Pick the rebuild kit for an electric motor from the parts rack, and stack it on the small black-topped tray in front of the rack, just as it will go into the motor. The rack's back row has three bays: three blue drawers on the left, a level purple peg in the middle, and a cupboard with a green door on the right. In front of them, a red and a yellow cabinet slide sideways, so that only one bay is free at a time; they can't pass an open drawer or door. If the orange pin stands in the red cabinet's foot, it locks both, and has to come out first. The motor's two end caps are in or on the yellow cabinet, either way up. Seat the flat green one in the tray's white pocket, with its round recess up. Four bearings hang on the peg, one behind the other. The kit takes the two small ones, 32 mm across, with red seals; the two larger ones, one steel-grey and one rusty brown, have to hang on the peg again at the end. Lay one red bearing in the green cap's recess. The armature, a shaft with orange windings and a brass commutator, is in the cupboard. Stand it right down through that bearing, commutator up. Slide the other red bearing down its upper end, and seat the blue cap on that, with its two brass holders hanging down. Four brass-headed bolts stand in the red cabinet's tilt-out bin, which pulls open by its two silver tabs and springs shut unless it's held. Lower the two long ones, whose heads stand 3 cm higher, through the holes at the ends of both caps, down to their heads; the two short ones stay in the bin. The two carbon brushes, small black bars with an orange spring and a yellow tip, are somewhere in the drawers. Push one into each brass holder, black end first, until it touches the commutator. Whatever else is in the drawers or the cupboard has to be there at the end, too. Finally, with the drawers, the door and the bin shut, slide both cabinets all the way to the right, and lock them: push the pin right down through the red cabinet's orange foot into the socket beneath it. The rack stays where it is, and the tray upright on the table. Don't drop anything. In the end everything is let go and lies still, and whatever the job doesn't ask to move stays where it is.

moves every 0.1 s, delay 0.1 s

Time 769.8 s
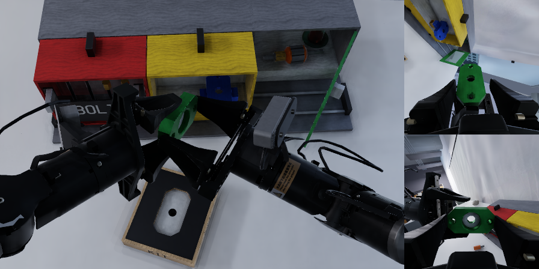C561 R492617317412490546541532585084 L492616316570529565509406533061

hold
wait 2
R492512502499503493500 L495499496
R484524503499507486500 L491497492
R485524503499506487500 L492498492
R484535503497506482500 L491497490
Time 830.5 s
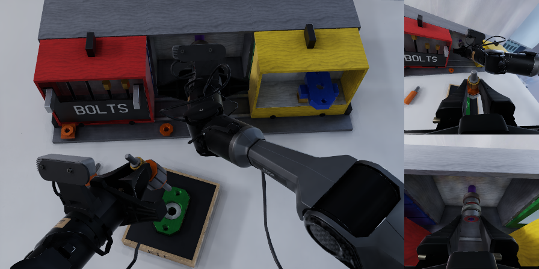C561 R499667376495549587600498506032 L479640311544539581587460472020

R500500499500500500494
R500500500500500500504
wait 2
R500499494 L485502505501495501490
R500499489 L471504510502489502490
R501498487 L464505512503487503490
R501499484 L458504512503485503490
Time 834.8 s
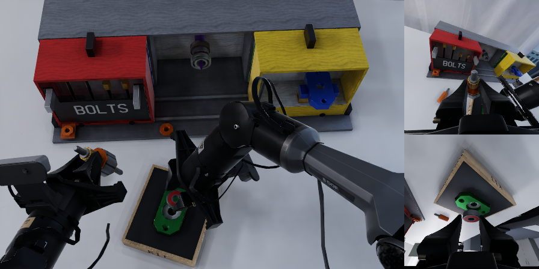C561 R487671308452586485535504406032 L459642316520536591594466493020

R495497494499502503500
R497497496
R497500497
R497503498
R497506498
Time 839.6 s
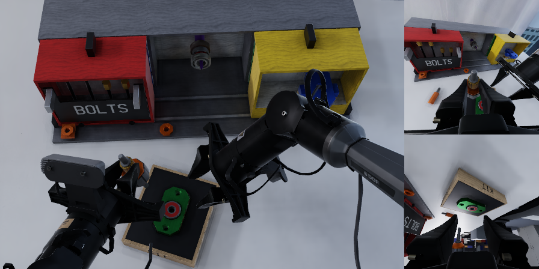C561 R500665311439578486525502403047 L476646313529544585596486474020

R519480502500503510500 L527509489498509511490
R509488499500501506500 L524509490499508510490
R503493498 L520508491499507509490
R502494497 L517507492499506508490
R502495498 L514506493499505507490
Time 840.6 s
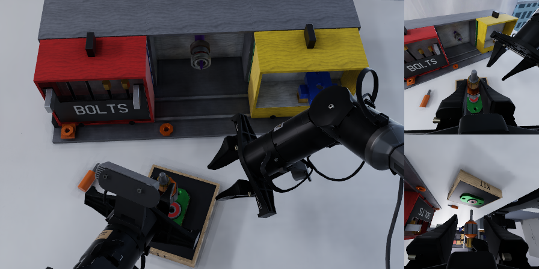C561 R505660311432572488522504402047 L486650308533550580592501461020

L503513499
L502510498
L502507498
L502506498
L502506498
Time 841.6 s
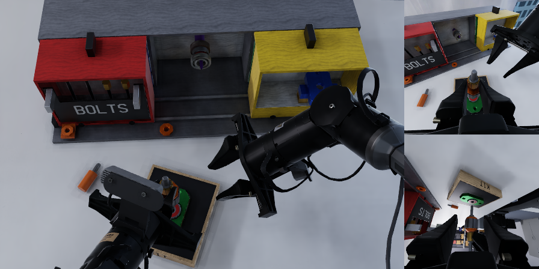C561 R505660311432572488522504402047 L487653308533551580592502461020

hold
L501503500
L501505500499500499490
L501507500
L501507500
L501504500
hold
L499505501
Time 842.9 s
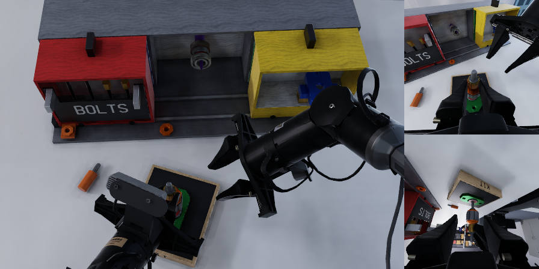C561 R505660311432572488522504402047 L488660308534551579591502459020

L499510501
L498506501
L498506501
L498507501
L498509501
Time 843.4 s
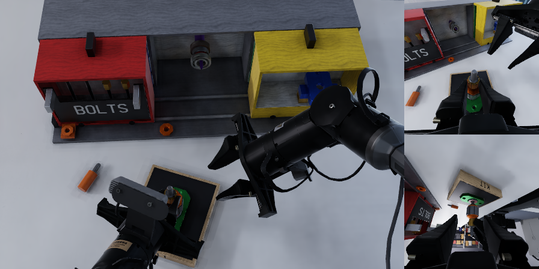C561 R505660311432572488522504402047 L488663308534551579592502460020

L498509500
L498506500
L498502501
L498502500
L498502500
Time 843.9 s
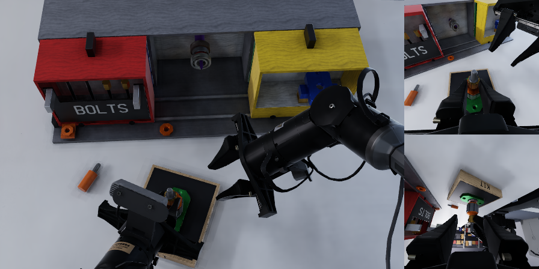C561 R505660311432572488522504402047 L488665308534551579592501460020

L498502500
L498502500
L499501500
L499501500
hold
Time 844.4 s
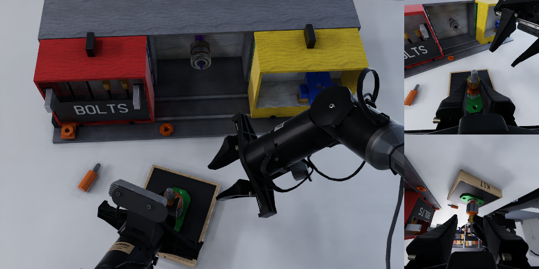C561 R505660311432572488522504402047 L487665308534551579592501460020

hold
L499501500499500500514
L499501500499500500511
L499501500500500500506
hold
hold
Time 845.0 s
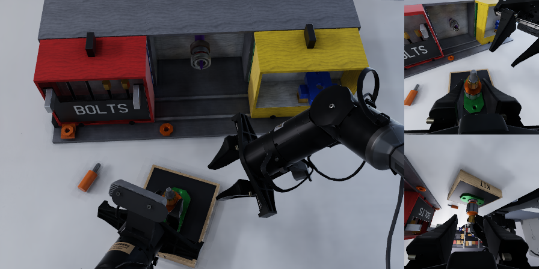C561 R505660311432572488522504402047 L487665308534551579592501460030

hold
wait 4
R515503502505503500500 L498497495
R529505503510507500500 L496494490
R533506505511508500500 L494492488499499500500
R536508506513509499500 L492489488
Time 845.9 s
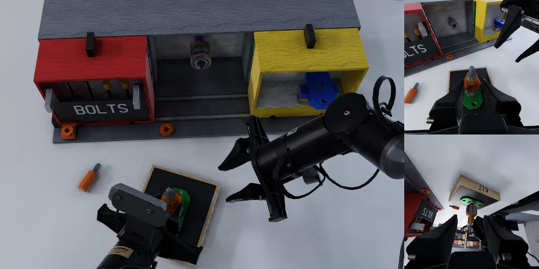C561 R512661311431573496517511402047 L487664305534552578591501459030

R539508505514510498500 L491489487
R537508504513509497500 L491490488
R524506504509506498500 L494478494503499498500
R511504503505503499500 L496467499505499496500
R503502503 L501463508506498496500
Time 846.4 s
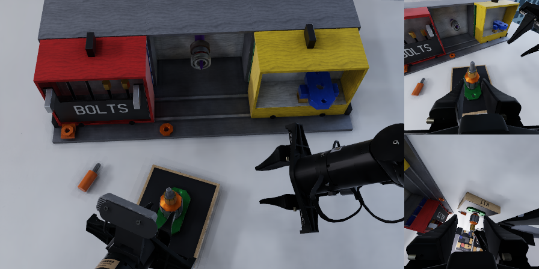C561 R524662312433573512508524403047 L484659301534550580592500460030

R501502502 L508462514506497496500
R501502502 L514468521505495497500
R501502502 L517472526505494498500
R501501502 L519483531504492499500
L520492533503492500500
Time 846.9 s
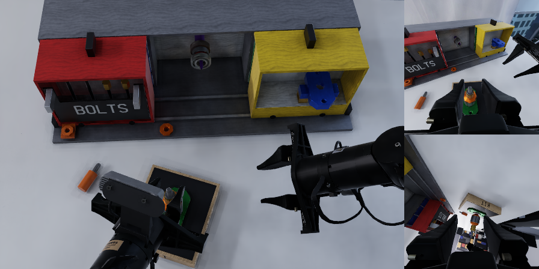C561 R524663312433573514507525403047 L490648309531543585594499466030

L521498534503492501507
L522501534504492500507
L522502536503492500510
L522503538502491500506
L522502539501491500500
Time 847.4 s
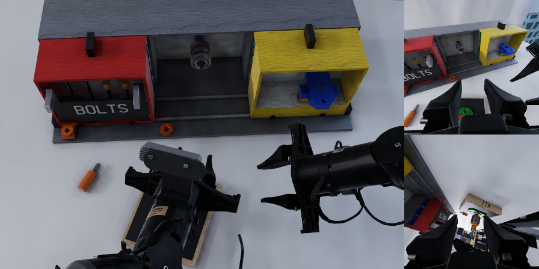C561 R524663312433573514507525403047 L499650323520542589597503476043

L516504540501492500507
L510506542500493500507
L506508543499493499500
L505505530499496499500
L503505529500497499506
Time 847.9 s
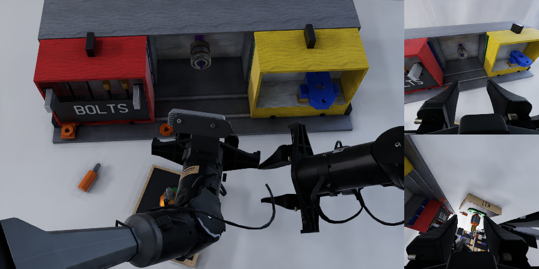C561 R524663312433573514507525403047 L504654340510542590599502488049

L500506533500497500506
L498508541500496499500
L499505531
L498505531500497499500
L498506534500496499500
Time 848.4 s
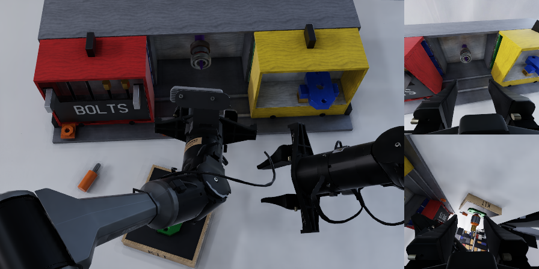C561 R524663312433573514507525403047 L502659352505542590600502494055

L497507538500495499500
L497505530500496499500
L498503526500497499500
L499502523500497499500
L499501522500497498500
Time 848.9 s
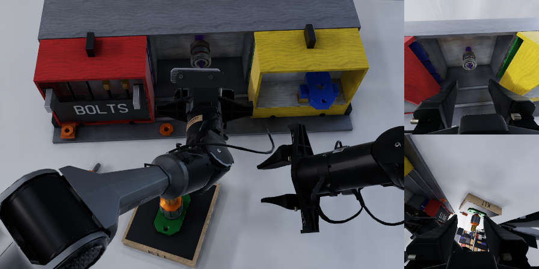C561 R524663312433573514507525403047 L501663365499542591600502500055

L499501519500497498500
L499500516
L500500513
L500499511500499499500
L500499510
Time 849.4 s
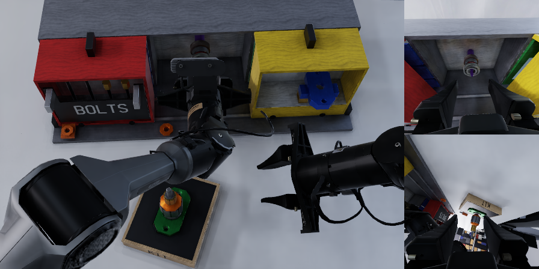C561 R524663312433573514507525403047 L500665371497542591600501503055

L500498510500498499500
L500498511
L500497508
L500497505
L500496503
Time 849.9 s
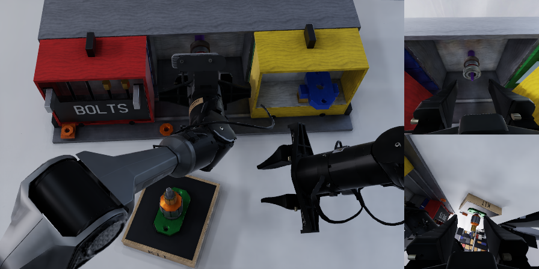C561 R524663312433573514507525403047 L500665373495542591600502505055

L500496503
L501495503
L501495502
L501497502
L501498501
hold
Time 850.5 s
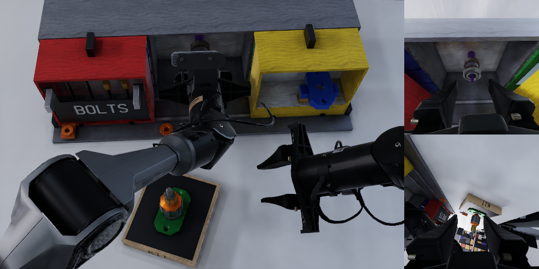C561 R524663312433573514507525403047 L500665374495542591600501505055

hold
hold
hold
L499501505
L499502509
L499504510
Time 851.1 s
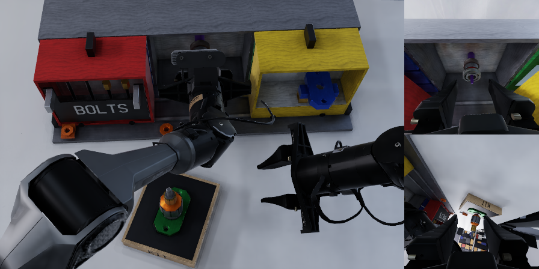C561 R524663312433573514507525403047 L500664375495542591600500505055

L499505507
L499506506
L500506506
L500505508
L499505508
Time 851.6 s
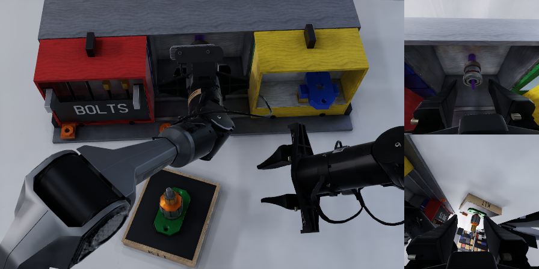C561 R524663312433573514507525403047 L499666378495542591600500505055

L499505506
L500504504501500501494
L501503502501501501494
L501502501501501501488
L501500500501501501488
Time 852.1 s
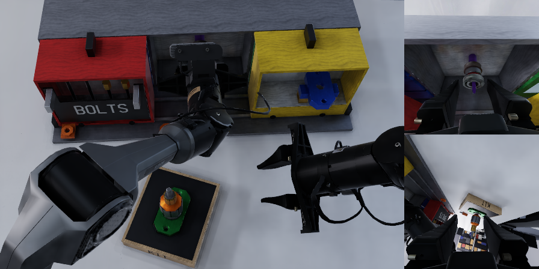C561 R524663312433573514507525403047 L499667380495542591600500505045

L500501500500500501488
L500502500500500501488
L500501500500500501488
L500501500500500500494
L500501500500500501494
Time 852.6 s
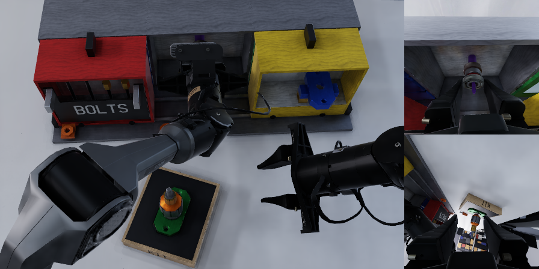C561 R524663312433573514507525403047 L499667380495542591600501505038

L500501500500500501494
L500501500500500501504
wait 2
L501498492
L502496485500500499500
L501497479
L502498475
R499503505502496494500 L502498474
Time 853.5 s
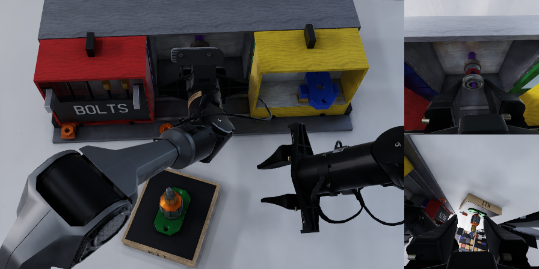C561 R524663312433573514507525403047 L499667376495541591600502505038

R497506510505491488500 L501498474
R496508515508489483500 L503494468496504494500
R496510516509488481500 L505487462493509490500
R496509518510488481500 L503480458491512486500
R496509519511488482500 L500478457490513484500
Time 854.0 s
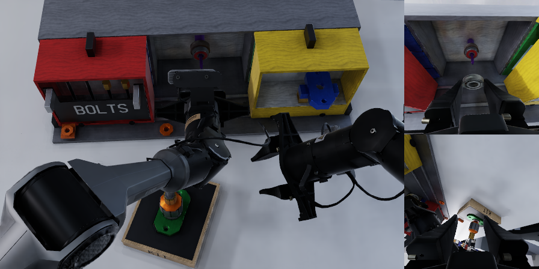C561 R523664318447584513526531408047 L500667362504549587600496498038

R497507513507492488500 L500484470493509488500
R496506514508492488500 L493487474492509489500
R494506516509491486500 L486488474490510489500
R492506520512489484500 L478492470487511489500
R491505522514489483500 L475495469486512490500
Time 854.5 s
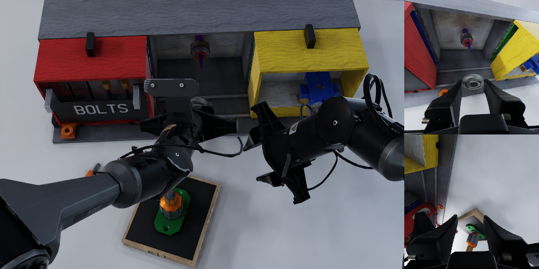C561 R521666325462591518544534417047 L496664349524560577597479486038

R491505522514489484500 L471499471486512493500
R491504521514489485500 L467502473486511496500
R493503516510491489500 L474501481491508497500
R493502515509492490500 L473498483495507498500
R492502515509492490500 L468494483498507498500
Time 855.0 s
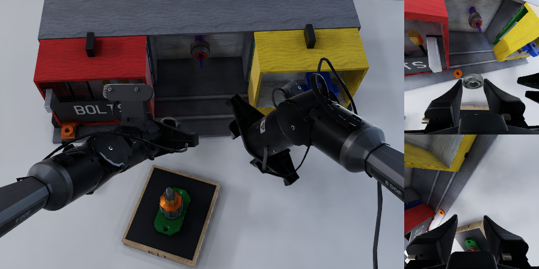C561 R518668332477593528561536430047 L484666340536571561593472478038

R491502515510492490500 L465492482499507498500
R490502516511491490500 L466489480501506498500
R490501517511490490500 L468486477503505498500
R490501517511491491500 L471486475505505498500
R488500519512489489500 L483488482504503498500
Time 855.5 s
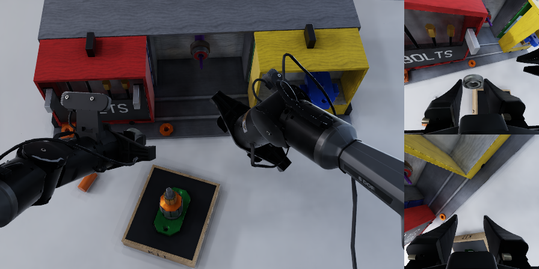C561 R515669339486592538573535442047 L467663333539571559592472472038

R485500522514488488500 L494491491503502498500
R483499525515486486500 L501493496
R483499525515485486500 L502494497
R482497525515485486500 L502494497
R482496525515485487500 L502494498
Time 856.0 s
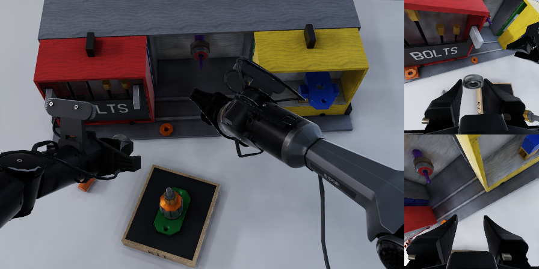C561 R510669349495585552588529461047 L465662331540569560591472470038

R481494525516485487500 L502495498
R480492524516484486500 L502497499
R480491526516484486500
R479490528515485486500
R481490531515485487500
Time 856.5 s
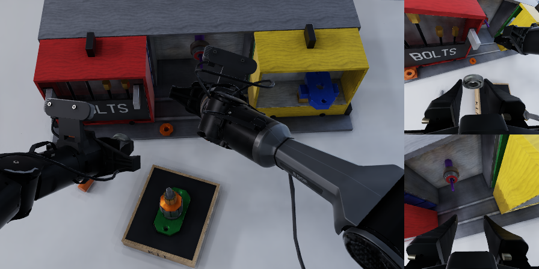C561 R504667360498574568597517484047 L466661331542568560591471470038

R484491531514487488500
R487492527512489490500
R491494524509491491500
R495495521508493493500
R497496518506494494500
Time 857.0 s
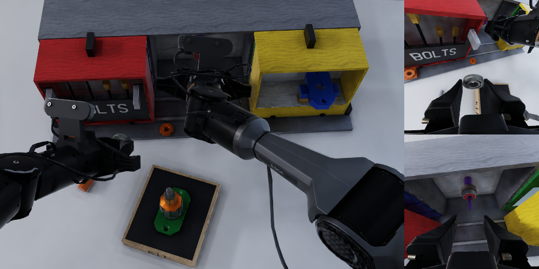C561 R500664370497563577600506498047 L466661331542568560591471470038

R498496516506495495500
R498497513505495496500
R498497511504495496500
R498497510504496497500
R498497511504496497500
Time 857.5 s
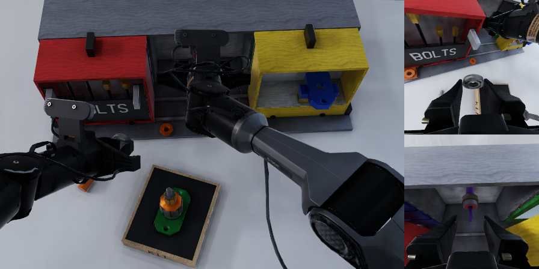C561 R500664375497559580600502503047 L466661331542568560591471470038

R497497509504496497500
R498498506503497498500
R498498504502498498500
R498498502
R498498502
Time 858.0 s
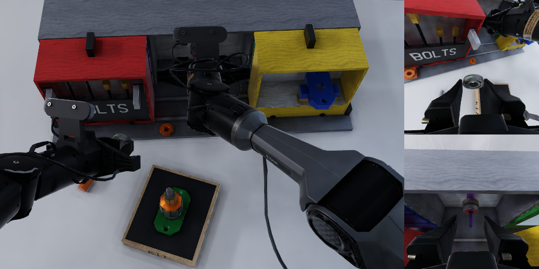C561 R499663378496557582600500505047 L466661331542568560591471470038

hold
hold
hold
hold
R499503504
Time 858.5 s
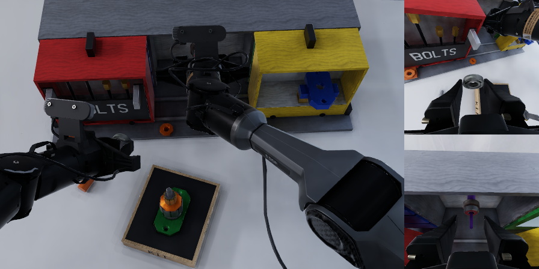C561 R499663378496557582600499505047 L466661331542568560591471470038

R499505508
R499507509
R500505507
R500504506
R499504506
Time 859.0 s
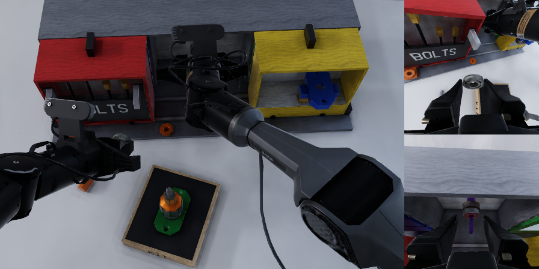C561 R499665381497556583600498506047 L466661331542568560591471470038

R498504507
R498505507
R499505505
R499503503499499501494
R499502501499499502494
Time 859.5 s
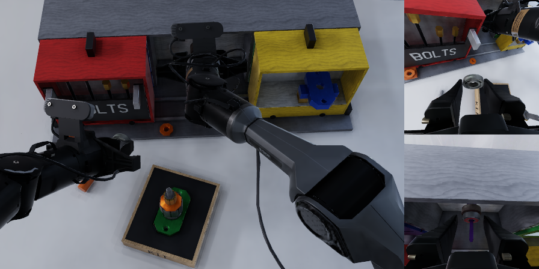C561 R499667383496556583600497506045 L466661331542568560591471470038

R499501500499500502488
R499501499499500502488
R499501499499500501488
R500501499499500501488
R499501499500500501488
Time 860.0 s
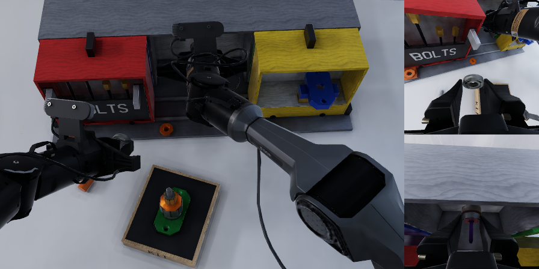C561 R499667384496556582600498507032 L466661331542568560591471470038

R499500499500500501494
R499500499500500501494
R499500499500500500494
R499501499500500500504
R499500499
R499500499
R500500490
R500499481
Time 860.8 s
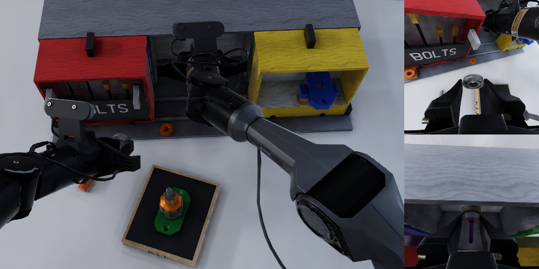C561 R499667383495557582600499507032 L466661331542568560591471470038

R502500474
R503500471
R503500469
R503500469
R502497471496505503500
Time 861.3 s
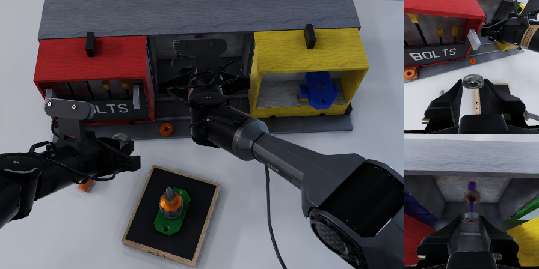C561 R499668371494557582600500507032 L466661331542568560591471470038

R503492475492511508500
R504485477490514511500
R506484478489516512500
R504486477488515513500
R503487476487515513500
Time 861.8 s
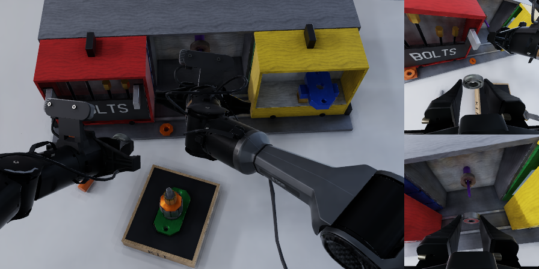C561 R500667361498568573598515489032 L466661331542568560591471470038

R502487475486514513500
R501487475486513513500
R500488475486513514500
R500488475486513514500
R500488476485513514500
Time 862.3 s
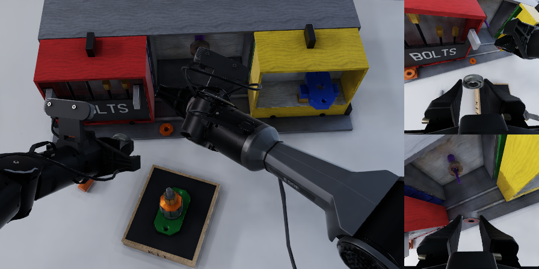C561 R500664350496581558590528466032 L466661331542568560591471470038

R501488477485513515500
R502487478485513515500
R502487478485513515500
R501488478485513515500
R500488478485513515500
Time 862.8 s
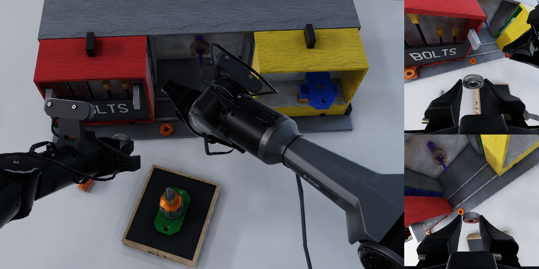C561 R499661341487590542575537445032 L466661331542568560591471470038

R500488478484513515500
R500489477484513514500
R500489477483513514500
R500488477483512514500
R499487477483512514500
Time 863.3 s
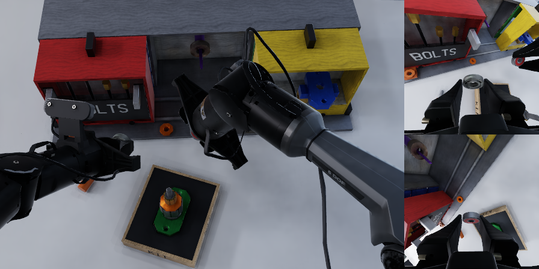C561 R498657333474593526555537425032 L466661331542568560591471470038

R498486477483512514500
R496485477483512513500
R496485476482512513500
R494485474481511513500
R492485473481511513500
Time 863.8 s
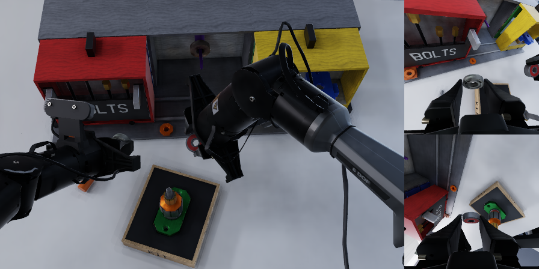C561 R496652324460591512534527410032 L466661331542568560591471470038

R488486469480511513500
R485487467480510513500
R489490475486507509500
R489492477488505507500
R488493477490504506500
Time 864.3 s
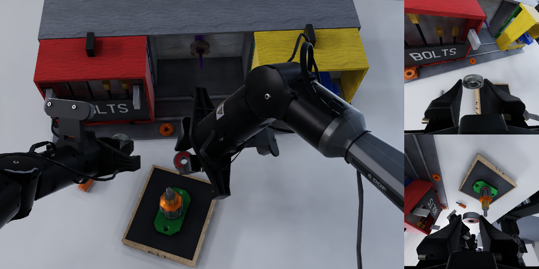C561 R491649315448585499519511402032 L466661331542568560591471470038

R487494476490503506500
R488494479492503505500
R489494483494503505500
R491494488496502504500
R494494492497501503500
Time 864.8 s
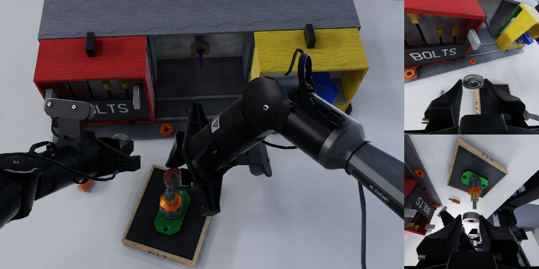C561 R487649308443582494514502401032 L466661331542568560591471470038

R496494495
R497498496
R497501497
R497503497
R497505497
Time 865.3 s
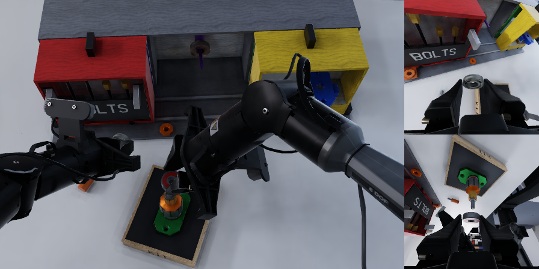C561 R487649308443582493512501401032 L466661331542568560591471470038

R498505497
R497503497
R497500497
R497499497
R497499497
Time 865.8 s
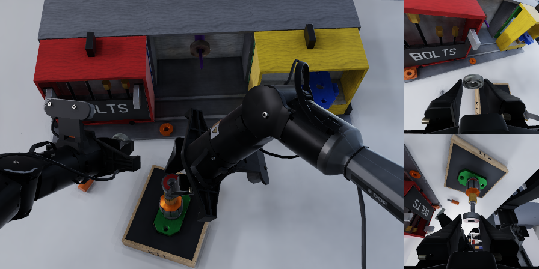C561 R487651308442581494512501401032 L466661331542568560591471470038

R497499497
R497498497
R498499497
R499499498
hold
hold
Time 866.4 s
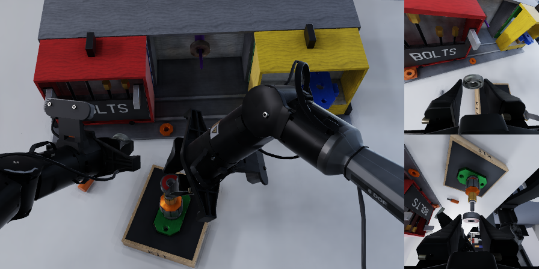C561 R487651307441581493512501401032 L466661331542568560591471470038

hold
R499503499500499499500
R497506498501500498500
R498506499
R499504500
R501507502
R501510503
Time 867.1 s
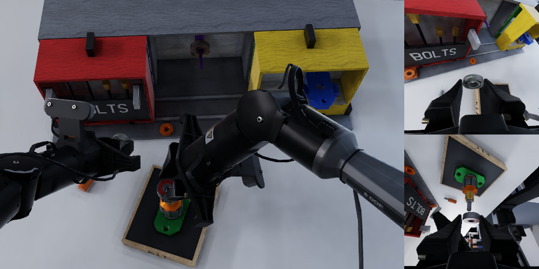C561 R485651306442581492514501401032 L466661331542568560591471470038

R501513503
R501513503
R501511503
R501510502
R501511501
